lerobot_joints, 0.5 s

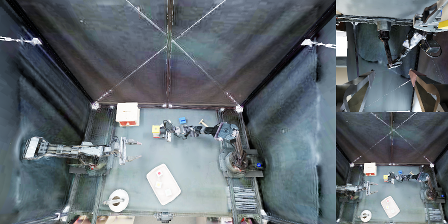R joints -30 29 20 -47 -38 30, 193 69 71, 1 94 -34, -100 2 1, 42. L joints 4 -44 73 -3 -25 0, 27 158 235, 8 -99 -8, 100 9 -4, 61. Camera -175 8 1144, 44 -1 -90, 1 -100 2
{"right_j1.pos": -29.8, "right_j2.pos": 29.1, "right_j3.pos": 20.2, "right_j4.pos": -47.1, "right_j5.pos": -38.2, "right_j6.pos": 30.5, "right_grip.pos": 70, "left_j1.pos": 4.5, "left_j2.pos": -43.7, "left_j3.pos": 73.5, "left_j4.pos": -3.2, "left_j5.pos": -25.4, "left_j6.pos": 0.4, "left_grip.pos": 100}

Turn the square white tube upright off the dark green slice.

{"right_j1.pos": -23.2, "right_j2.pos": 16.9, "right_j3.pos": 21.8, "right_j4.pos": -42.3, "right_j5.pos": -14.0, "right_j6.pos": 29.5, "right_grip.pos": 0, "left_j1.pos": 4.5, "left_j2.pos": -43.7, "left_j3.pos": 73.5, "left_j4.pos": -3.2, "left_j5.pos": -25.4, "left_j6.pos": 0.4, "left_grip.pos": 100}
